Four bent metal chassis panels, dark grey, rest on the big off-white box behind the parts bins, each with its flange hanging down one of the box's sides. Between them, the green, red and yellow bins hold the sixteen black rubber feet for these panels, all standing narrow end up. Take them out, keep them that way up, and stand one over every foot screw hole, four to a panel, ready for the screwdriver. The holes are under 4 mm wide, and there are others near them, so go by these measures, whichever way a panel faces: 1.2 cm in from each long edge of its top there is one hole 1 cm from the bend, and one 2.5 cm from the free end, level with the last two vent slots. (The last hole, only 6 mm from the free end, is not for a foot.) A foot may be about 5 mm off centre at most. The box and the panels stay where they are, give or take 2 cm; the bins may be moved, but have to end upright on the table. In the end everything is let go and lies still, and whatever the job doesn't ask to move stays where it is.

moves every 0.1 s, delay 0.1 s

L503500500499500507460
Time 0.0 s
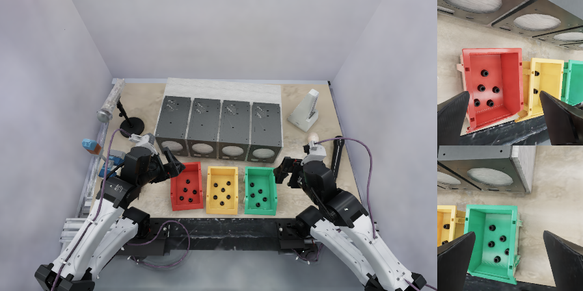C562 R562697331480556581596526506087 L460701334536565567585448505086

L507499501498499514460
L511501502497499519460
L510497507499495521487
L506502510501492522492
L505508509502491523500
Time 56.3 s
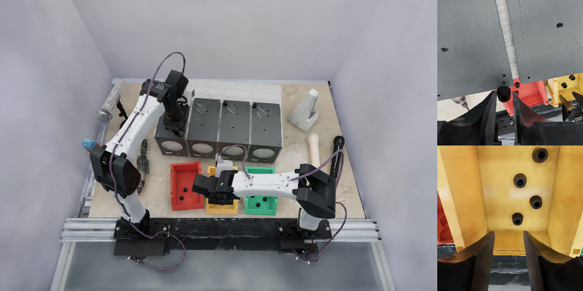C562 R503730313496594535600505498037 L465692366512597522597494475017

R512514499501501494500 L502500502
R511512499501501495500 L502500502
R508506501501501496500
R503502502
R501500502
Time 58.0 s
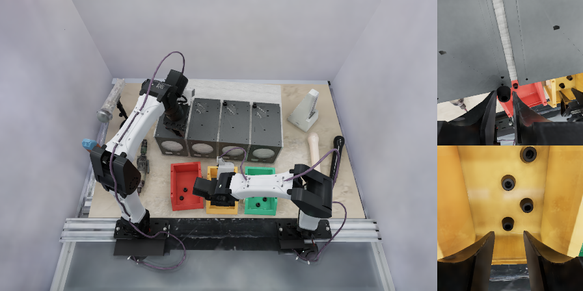C562 R506734313502593536600499497037 L466692366514597522596492475017

R497498501
R497498500
R498499500
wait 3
R500505500 L500503501
R499509500 L500505502
R500510500 L500506502
R500512500 L500507500
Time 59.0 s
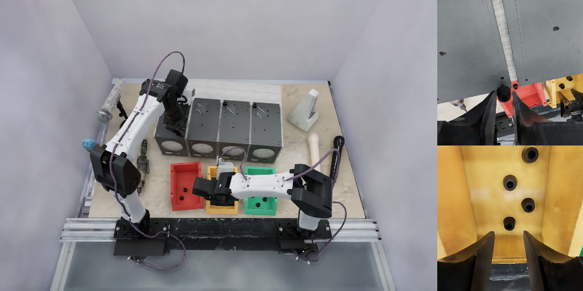C562 R506734313501593536600500497037 L466692366514596522596492475017

R501515500 L499508499
R501517500 L499508499
R503516500 L499506499
R506517499 L500502500
R508517498 L499500500
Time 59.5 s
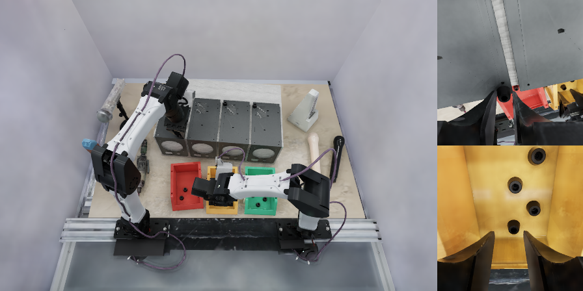C562 R504735313500593536600501497037 L466695366514597521596492475017

R508516498
R507514498
R506512499
R506511499
R507511498
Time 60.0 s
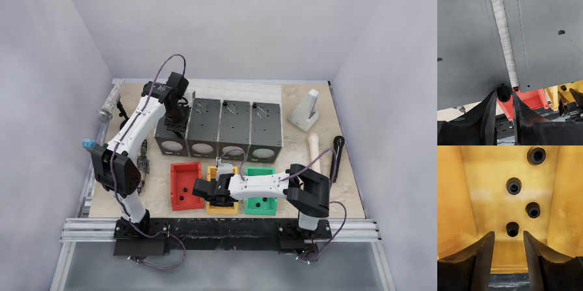C562 R505737313500593536600501497037 L466695366514597522596492475017

R506509498 L500498499
R503505499 L500498499
L500498499
L500498499
L500498499
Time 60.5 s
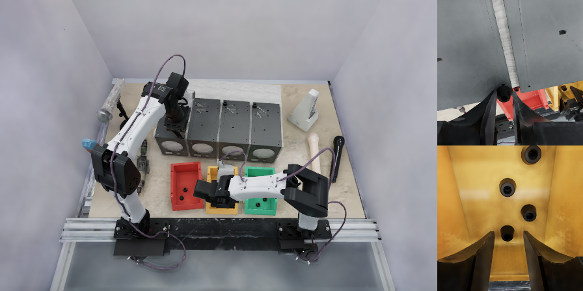C562 R506740313502593536600500497037 L466696366514597522596492475017

L500498499
L500498499
hold
hold
hold
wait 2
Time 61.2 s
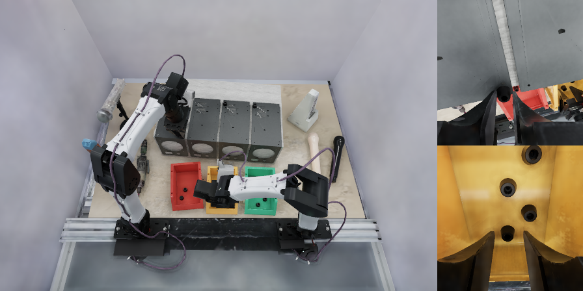C562 R506740313501593536600500497037 L466695366514596522596492475017

hold
R500500500500500500474 L500500500499501501521
R500499500500500500474 L500499500499501501521
R501499500500500500481 L500499500499501501517
R501499500500500500495
R501491501500500500495 L500493499500500500500
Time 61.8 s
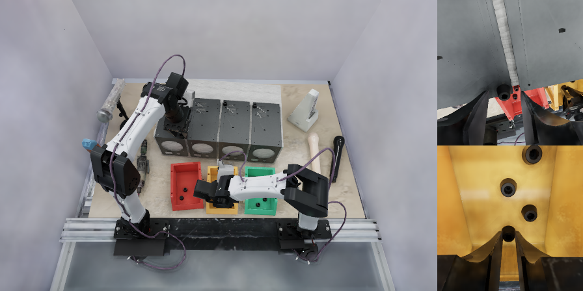C562 R506740313501593536600500497017 L466695366514597522596492475037

R500483501500500500495 L499488499
R501470505500499500505 L500485494502497501500
R500457509 L500486489502495501500
R499445516501498504500 L500492481503492502500
R502441520501498504500 L501496477505490501500
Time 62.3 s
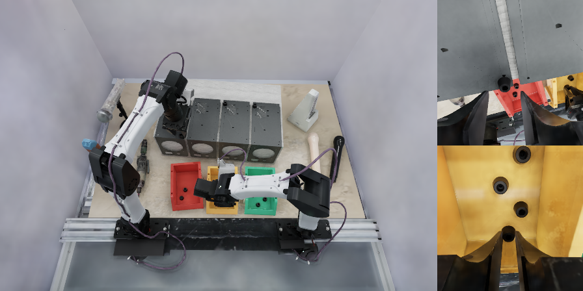C562 R508735314504593535600497498017 L465692365513596524597493476037

R506446519501497502500 L502502475505489501500
R513451519500496501500 L503508480506488501500
R518455519499495500500 L505512486507487501500
R519456519499495501500 L506514489507488501500
R521456520500495502500 L506516488508487501500
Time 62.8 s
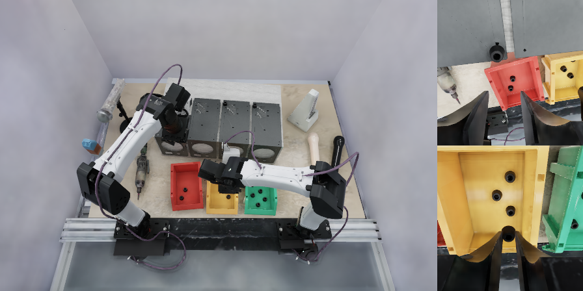C562 R512720322503593536600498499017 L465692354508596528599497484037

R521456520500494502500 L507516487509486501500
R517465515500495502500 L505513491508487500500
R518465516500495502500 L506515490509487500500
R520467516500494503500 L505518490509486501500
R524464520500494503500 L506524484509485502500
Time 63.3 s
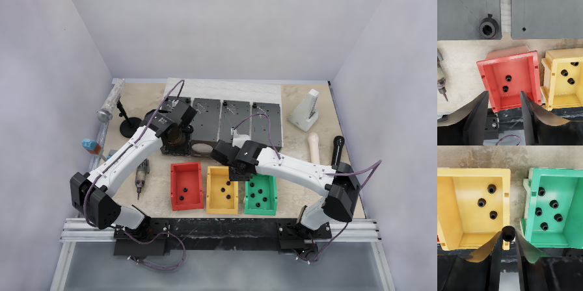C562 R521710329503593535600496502017 L467697346502594535600500493037

R526462522501494504500 L507524483509485502500
R525462522501493504500 L506525485510484501500
R525464521501493503500 L504526486510483501500
R526465521501493503500 L504527487510484501500
R526466521501492503500 L504528488510484501500
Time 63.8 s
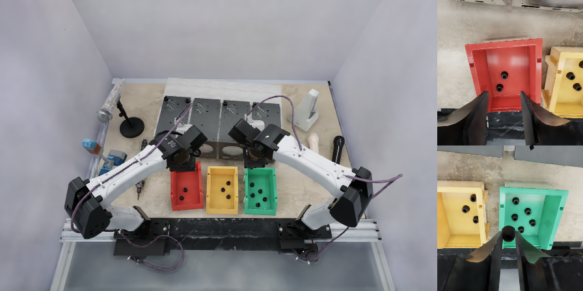C562 R533700338502594535600496505017 L469707336494591541600505503037

R526467521502492504500 L502530490510485502500
R526467521502492504500 L500531491510485502500
R526470522502491504500 L498532492509486502500
R527471523502491504500 L496533493509486502500
R526476523502491504500 L495533496508488502500
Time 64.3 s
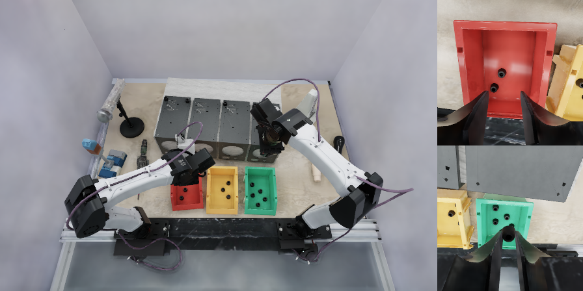C562 R546693347501594533600497508017 L470717329486588545599508514037

R522480522503491504500 L494531498507490502500
R515484519503492504500 L494526501506492502500
R510490517502492503500 L495522502505493502500
R505493516503493503500 L496519503505494502500
R504496516502495503500 L495519502504496503500
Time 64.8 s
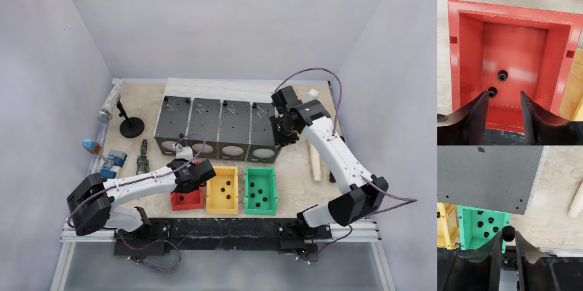C562 R556690353498594533599497513017 L469725327482586548597508522037

R502497516503496504500 L494517502503496503500
R499496515504497504500 L494514502503497503500
R497498514504497504500 L495513502503497503500
R495500513504497504500 L494514501503497503500
R496503513504498504500 L493515501503497504500
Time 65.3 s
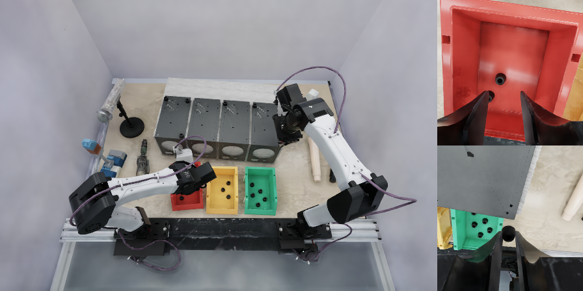C562 R559690355497595532599497516017 L469728327482586548597507524037

R497506512503499504500 L492516500502498504500
R496505511503499503500 L493513501502498504500
R495502511504499503500 L493511501502498504500
R494499511504499503500 L493509501502498504500
R495499510504499503500 L493508501502498504500
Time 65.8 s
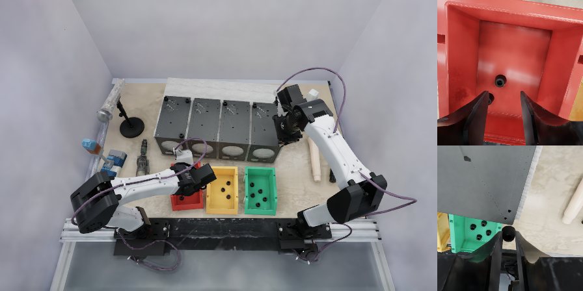C562 R559692356497595532599498517017 L469731326481585548597507525037

R495498509503499503500 L493508501502498504500
R495498509503499503500 L493508501502498504500
R496498507503499503500 L493507500502498503500
R497499506502500502500 L496504500
R498499504 L498501501
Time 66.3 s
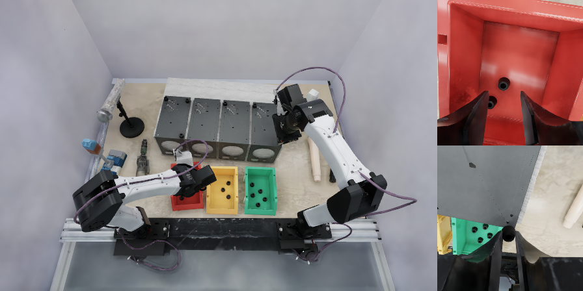C562 R558692358495594534598499518017 L467733326478584549596510526037

hold
hold
hold
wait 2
R500502501 L501505501
R501505501 L501509501
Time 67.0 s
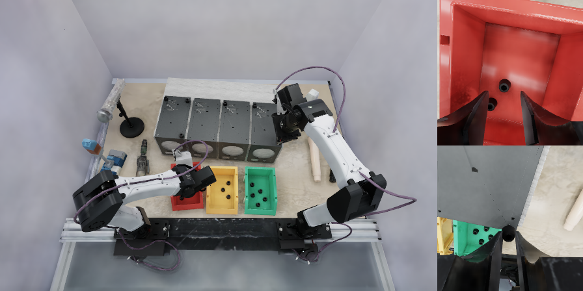C562 R558692358494594535598500518017 L467733327478584550596509527037

R501505502 L502509502
R501507500 L501510501
R501507499 L502508502
R501508498 L501509501
R500506498 L500508501
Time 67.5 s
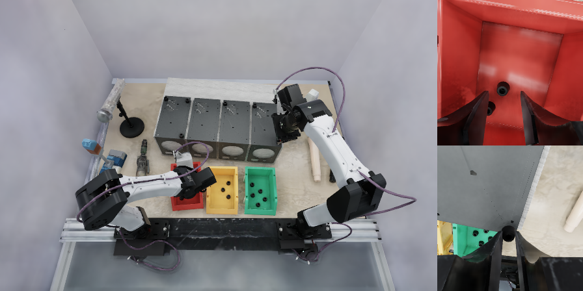C562 R558693359494593535599500517017 L467736327478584550596509527037

R500505498 L499508500
R500503498 L499507499
R501502498 L499506499
R501502498 L500504500
R501502498 L500502501
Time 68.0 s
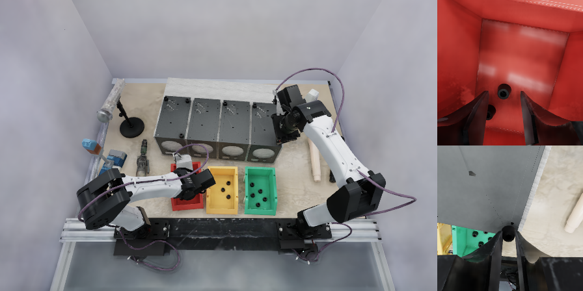C562 R558694359494593535599500517017 L467738326478584550596509527037

R501502498
R500500498
hold
R500498499
R500498499
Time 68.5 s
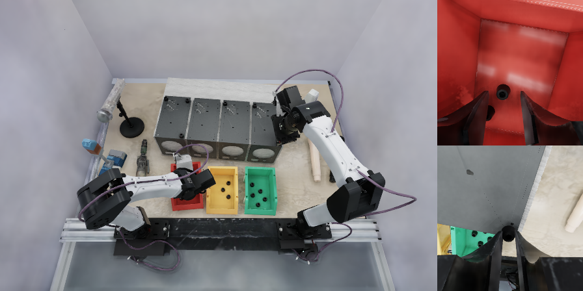C562 R558695359494594534599500517017 L467739326478584550596509527037

R500498500
R500498500
R500498500
R500498500
hold
hold
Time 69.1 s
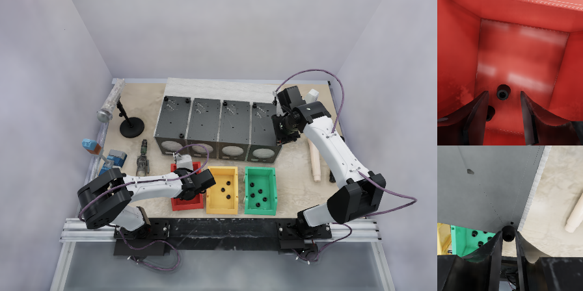C562 R558695358494594535599500517017 L467739326478584550596509526037

hold
hold
R500500500500500500515 L501500500500500500474
R500499500500500500515 L501499500500500500474
R500499500500500500513 L501499500500500500481
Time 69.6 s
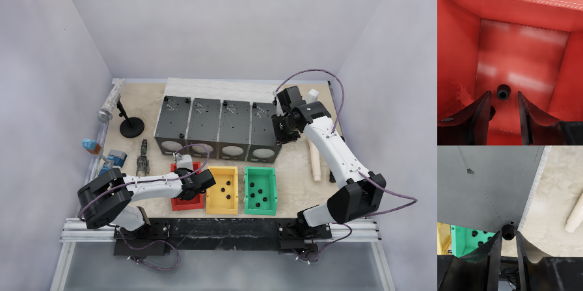C562 R558695358494594535599500517024 L467739326478584550596509526023

L501498500500500500495
R499491498 L500491500500500500495
R498484496501501500500 L500483501500500500495
R494483486503503500500 L499471502499499500505
R491483477505505500500 L501459504
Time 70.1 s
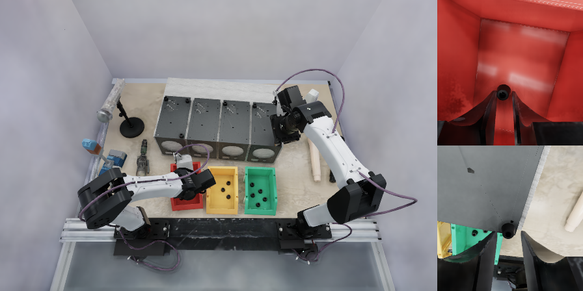C562 R558694358494593535599500517031 L466738326477584550596511526016

R490492469505507499500 L500450505500497499500
R492505466504509497500 L496448504499496501500
R497515471501510496500 L493454502497495503500
R497519477501510496500 L491455502497494504500
R497519482503511496500 L492454503497493504500
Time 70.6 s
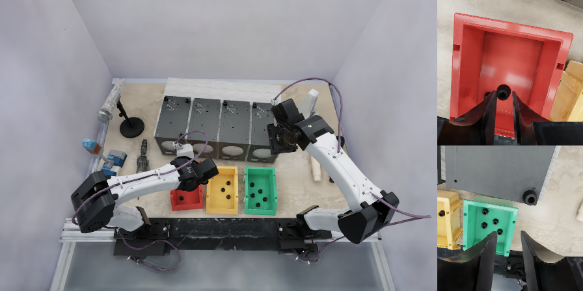C562 R553692347494591541599500514031 L469721330478583550596509528016

R496517483505510497500 L493454504497492504500
R495517484506510497500 L495455508497491504500
R495518486507511498500 L494458510496491505500
R495518487507511497500 L493460510496491505500
R495521487507511497500 L494461514497491504500
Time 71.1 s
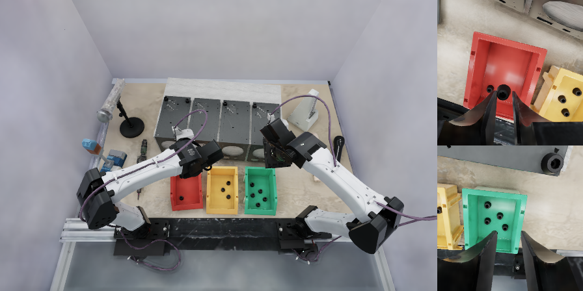C562 R550699337498590543600498509031 L472704335473583548593510534016

R495521487507511497500 L494463517498491503500
R497520489506511497500 L493468517498492503500
R496523487507511497500 L493472521499493502500
R495526485508512497500 L493476524499494501500
R496533484508511497500 L494479530499495500500
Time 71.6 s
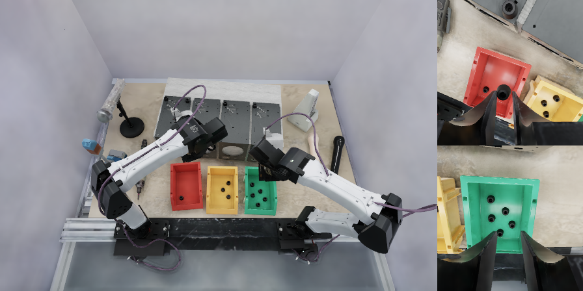C562 R546707329502589546600496503031 L473692345469583546590510543016

R497536487507512497500 L496481534500496500500
R500537498506513497500 L498486533499497500500
R501535505505512497500 L500490529499498500500
R502530509504510497500 L499494522
R502525510504508497500 L498499516498499500500
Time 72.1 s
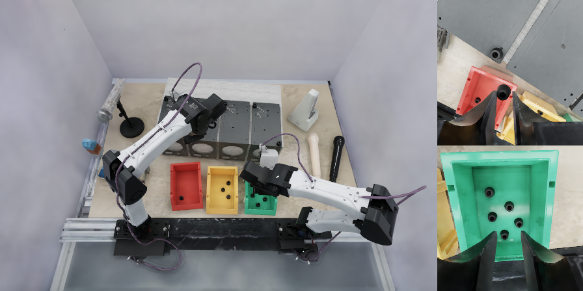C562 R544721323508588547600494494031 L473687359466583545587509549016

R503520510504506497500 L498501512
R505519510503505496500 L499502510498499498500
R507517509503504496500 L501502509
R508513508503504496500 L503500507500499497500
R508512506503503495500 L504501506501499496500
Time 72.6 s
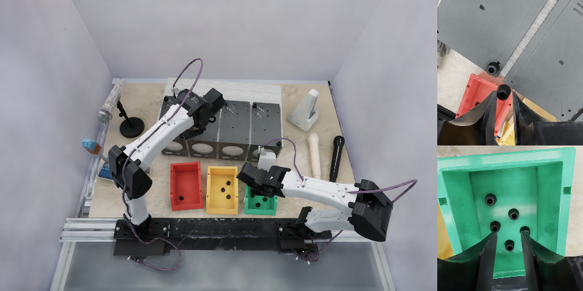C562 R543728324509588547599495490031 L472689363464583542586512549016

R508512506502502495500 L504502506501499496500
R509514506502502494500 L504504505501499496500
R510515505501502494500 L502507504500499497500
R510512505501502494500 L501508502
R510509504501502494500 L501506501
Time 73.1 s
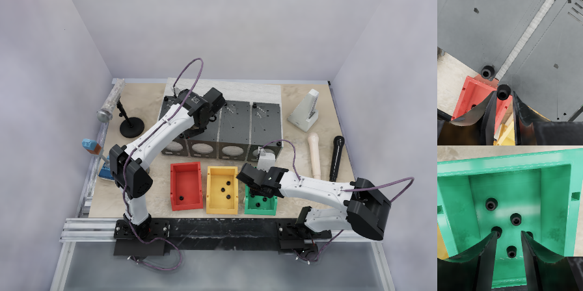C562 R543731325509587548599496489031 L473690364465583543586511550016

R510507503501501494500 L501503501
R510506502501501494500 L501502501
R510506501501501494500 L500502500
R511506501501501494500 L500502500
R510505501501501494500
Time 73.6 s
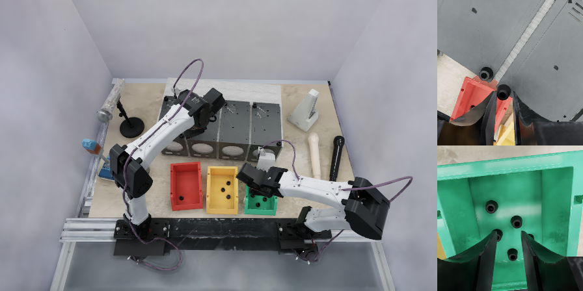C562 R543732326509587548599496488031 L473691365465583543586510550016

R508502502501501496500
R505500502501501497500
R503499501
hold
hold
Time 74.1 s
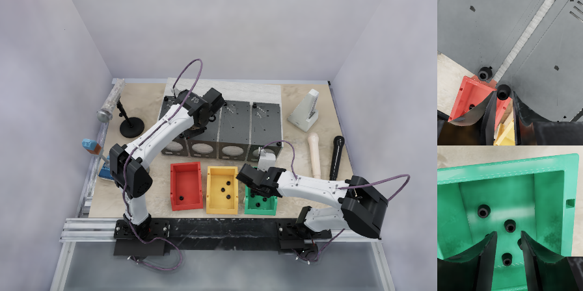C562 R545733326513586549599492487031 L473692365466584542586510550016

hold
hold
hold
hold
R498504501 L500502501
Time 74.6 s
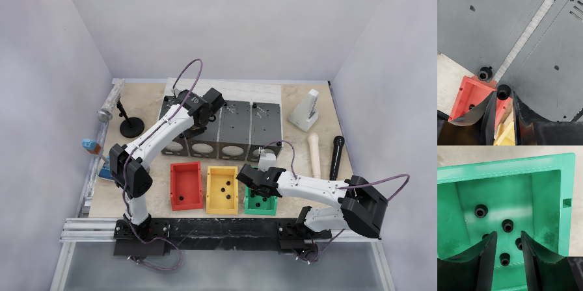C562 R546733326515586548599491487031 L473692365466584542586510550016

R498508501 L501504501
R497509502 L501504501
R497510502 L501503501
R498511502 L501503501
R498512501 L500504500
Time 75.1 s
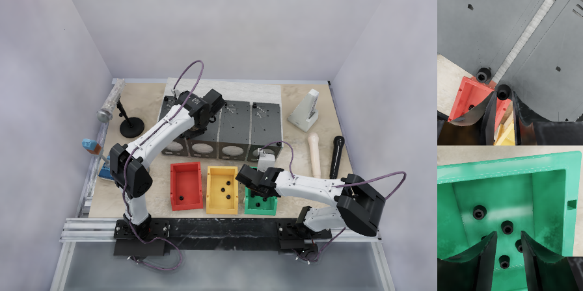C562 R546735326516586548599489487031 L473694365466584542586510550016

R498510501
R498509501
R499508500501500503500
R499507500
R499505500
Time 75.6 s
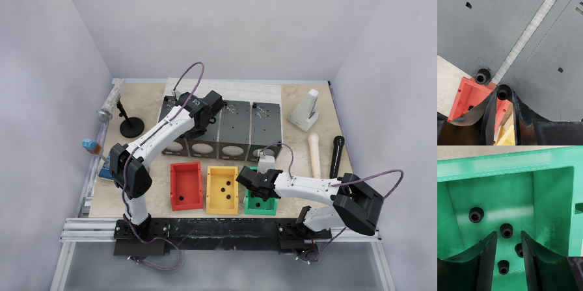C562 R547738325516586548599489487031 L473695365466584542586510550016

R497503502501499503500 L500498500
R497502502
R497502501
R497502501
R498501501
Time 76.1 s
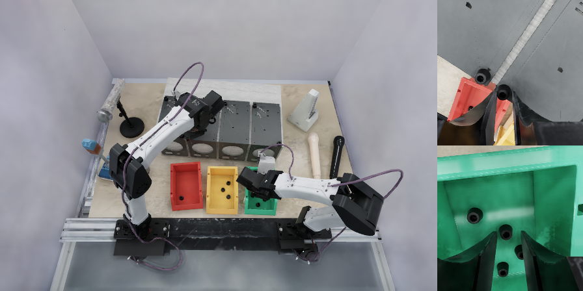C562 R547739326515586548599490487031 L473695365466584542586510550016

R498500501
R498499500
R498499500
R498499499
hold
